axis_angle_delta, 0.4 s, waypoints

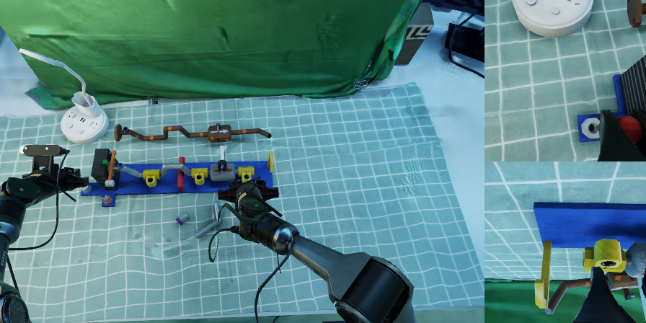R 372 -63 88, 65 0 -76, -1 100 -1, 35. L 402 378 120, 59 -5 -80, -8 -100 0, 18. Camera 48 -27 902, 43 -3 -90, -3 -100 2

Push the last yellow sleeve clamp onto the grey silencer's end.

right position: 0.0 0.0 0.0; gripper: 3.6
left position: 0.1 0.3 0.0; rotation: 0.78 -0.39 0.48 0.9; gripper: 0.2
